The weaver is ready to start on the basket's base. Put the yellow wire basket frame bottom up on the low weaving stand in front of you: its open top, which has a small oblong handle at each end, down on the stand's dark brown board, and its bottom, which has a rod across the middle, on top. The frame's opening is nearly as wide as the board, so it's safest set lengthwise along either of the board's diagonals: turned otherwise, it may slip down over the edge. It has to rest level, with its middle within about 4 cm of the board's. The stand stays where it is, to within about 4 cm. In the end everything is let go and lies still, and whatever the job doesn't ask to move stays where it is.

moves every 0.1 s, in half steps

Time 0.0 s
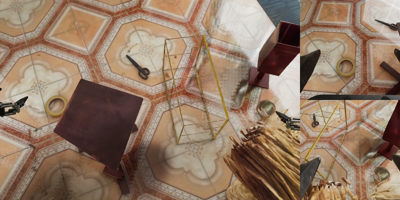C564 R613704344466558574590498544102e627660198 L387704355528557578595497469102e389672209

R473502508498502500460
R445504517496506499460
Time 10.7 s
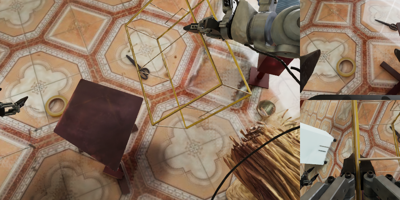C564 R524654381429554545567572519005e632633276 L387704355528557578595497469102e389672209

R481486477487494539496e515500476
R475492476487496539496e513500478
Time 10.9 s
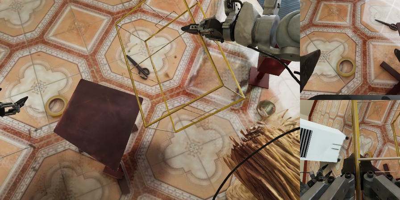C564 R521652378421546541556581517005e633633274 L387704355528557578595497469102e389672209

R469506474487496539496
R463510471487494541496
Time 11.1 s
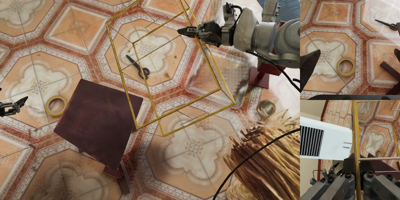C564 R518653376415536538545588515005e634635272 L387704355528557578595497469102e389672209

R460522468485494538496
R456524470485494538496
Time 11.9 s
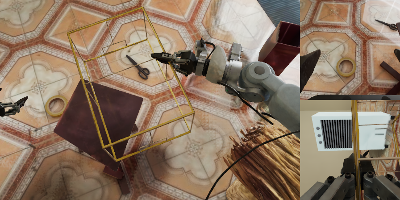C564 R498665364404506529506600502005e628649272 L387704355528557578595497469102e389672209

R439524462494496511496
R440520464497496510496
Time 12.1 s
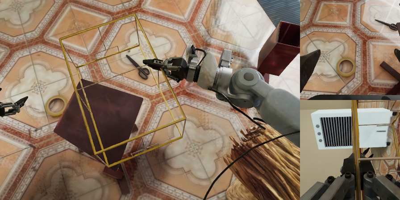C564 R493668361404504528505600501005e626652273 L387704355528557578595497469102e389672209

R440516462497496510496
R439516462495498507496
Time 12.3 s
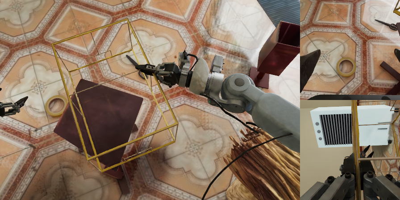C564 R487671358404503527503600501005e624655274 L387704355528557578595497469102e389672209

R461506473497498506496
R465506473
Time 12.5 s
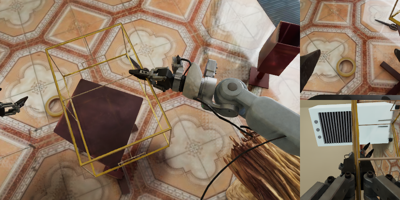C564 R483672356404503526503600501005e623657275 L387704355528557578595497469102e389672209

R466510479
R461510473497500506496
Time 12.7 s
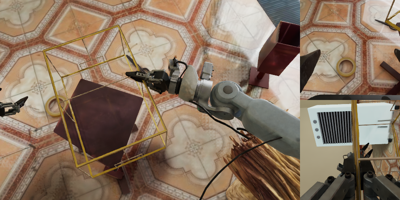C564 R480674354404503527503600501005e621658275 L387704355528557578595497469102e389672209

R475502478497498506496
R480500485
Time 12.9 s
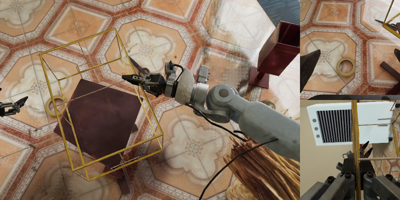C564 R478675352404502526503600501005e620659275 L387704355528557578595497469102e389672209

R480500487
R480502485
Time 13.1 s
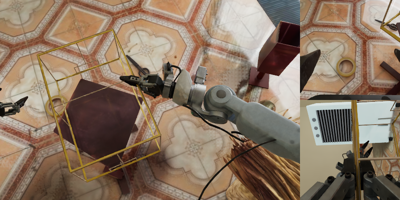C564 R476675352404502526503600501005e620660276 L387704355528557578595497469102e389672209

R484502486
R484500486
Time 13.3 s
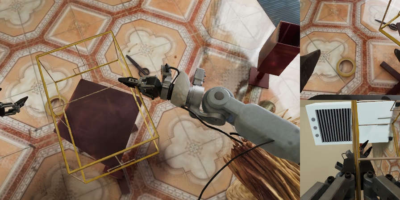C564 R475676351404502526503600501005e619661276 L387704355528557578595497469102e389672209

R483500488
R484500486
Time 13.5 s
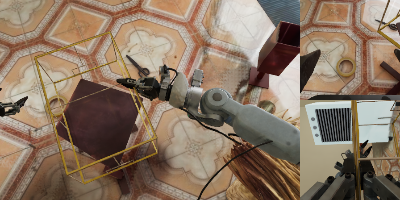C564 R474677350404502526503600501005e618661276 L387704355528557578595497469102e389672209

R486500486
R489496490
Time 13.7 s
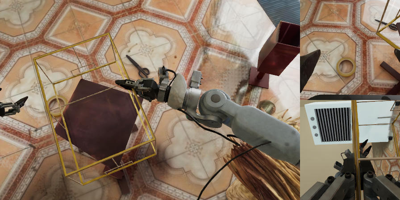C564 R473677350404502526503600501005e618662276 L387704355528557578595497469102e389672209

R493494493
R497494494
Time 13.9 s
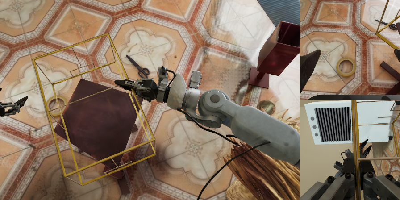C564 R473677349403502526502600501005e618662276 L387704355528557578595497469102e389672209

R497494494
R497494494
R497494496
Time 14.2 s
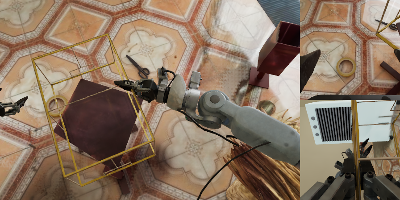C564 R472677349403501526502600500005e618662276 L387704355528557578595497469102e389672209

R498496498
hold
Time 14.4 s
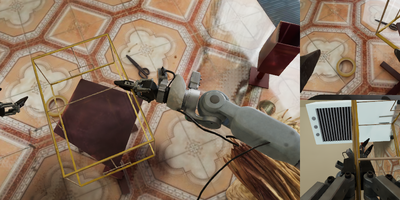C564 R472677349403501526501600500005e618662276 L387704355528557578595497469102e389672209

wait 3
R498512498
R498522498
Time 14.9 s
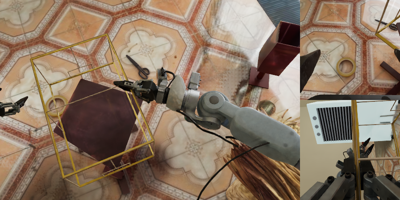C564 R472677348403500526500600500005e617663276 L387704355528557578595497469102e389672209

R500530498500498500496
R502524502
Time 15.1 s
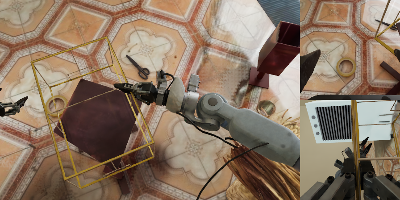C564 R472680348403500525500600500005e617664276 L387704355528557578595497469102e389672209

R501518504
R502516502
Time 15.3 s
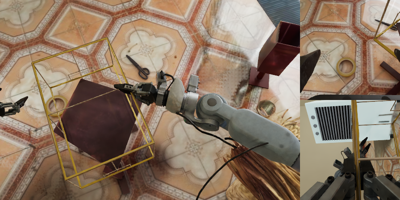C564 R472681348403500525500600500005e616664276 L387704355528557578595497469102e389672209

R502518500
R502520500
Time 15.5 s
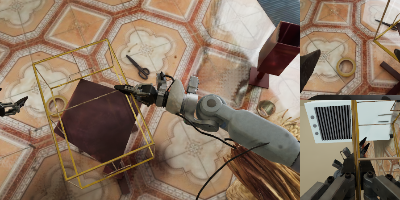C564 R472683348403500525500600500005e616664275 L387704355528557578595497469102e389672209

R502518502
R502512502
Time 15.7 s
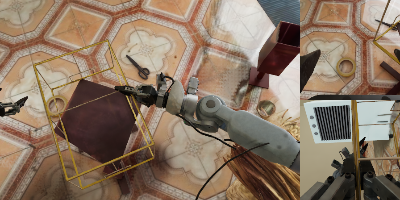C564 R472684348403500525500600500005e616665275 L387704355528557578595497469102e389672209

R502504502
hold
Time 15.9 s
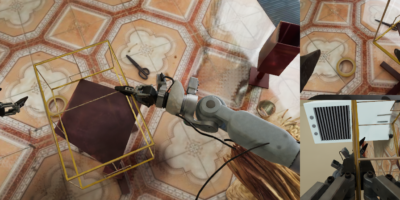C564 R472684348403500525500600500005e616665275 L387704355528557578595497469102e389672209

hold
R500502500500500500540
R502502500500500500540
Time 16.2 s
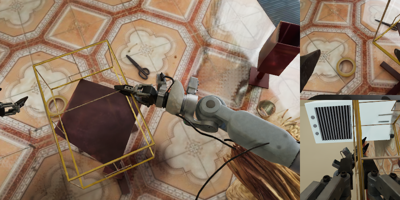C564 R472683348403499525499600500022e616665275 L387704355528557578595497469102e389672209

R502508502500500498538
R502512500501500496518
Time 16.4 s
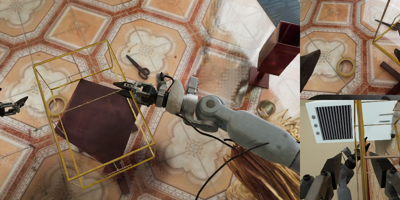C564 R472683348403499525499600500046e616665275 L387704355528557578595497469102e389672209

R502510500501500496507
R502508500
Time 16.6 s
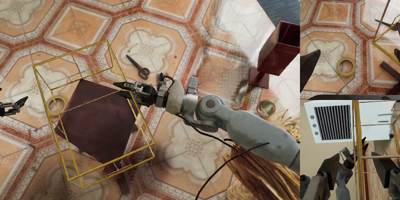C564 R472684348403499525499600500050e616665275 L387704355528557578595497469102e389672209

R502504500
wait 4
R529500494
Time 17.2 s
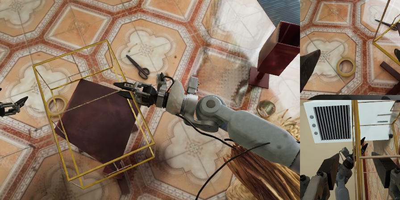C564 R473684348403500525500600501050e617664275 L387704355528557578595497469102e389672209

R558500486
R567502483
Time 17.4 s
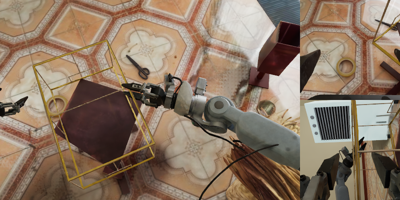C564 R480684347403500525501600501050e621662272 L387704355528557578595497469102e389672209

R543500483
R534498486
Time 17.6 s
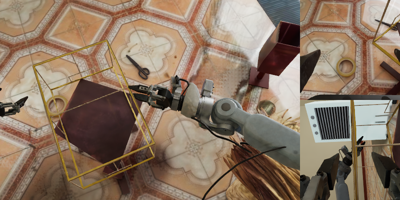C564 R484685346403500525501600501050e624660270 L387704355528557578595497469102e389672209

R534498486
R534500490
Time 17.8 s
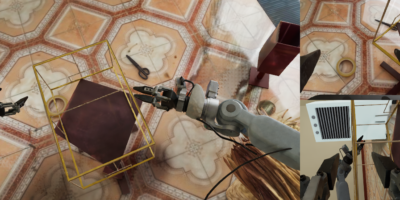C564 R488685345403500525501600501050e626658268 L387704355528557578595497469102e389672209

R526500489
R519498490
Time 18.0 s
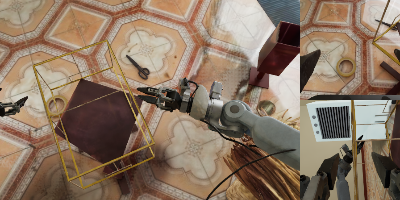C564 R490685344403500525501600501050e627657267 L387704355528557578595497469102e389672209

R515500492
R513498494
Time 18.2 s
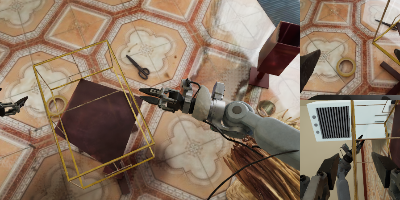C564 R492685343403500525501600501050e628656266 L387704355528557578595497469102e389672209

R513498494e510480501
R515498494e510480501
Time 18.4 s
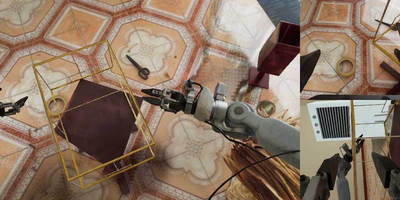C564 R493685343403500525500600501050e629654266 L387704355528557578595497469102e389672209

R513498496
R506498497
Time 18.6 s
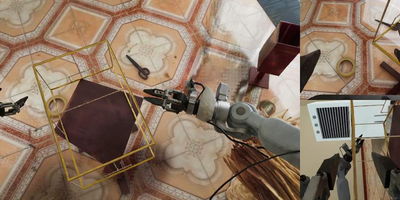C564 R495685343403500525501600501050e630653265 L387704355528557578595497469102e389672209

hold
hold
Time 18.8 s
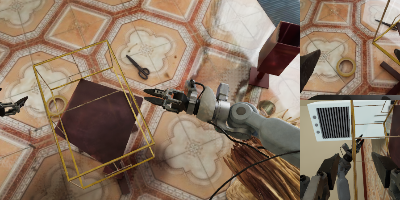C564 R495685343403500525501600501050e630653265 L387704355528557578595497469102e389672209

hold
hold
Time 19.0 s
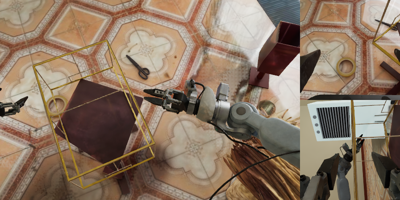C564 R495685343403500525500600501050e630653265 L387704355528557578595497469102e389672209

hold
hold
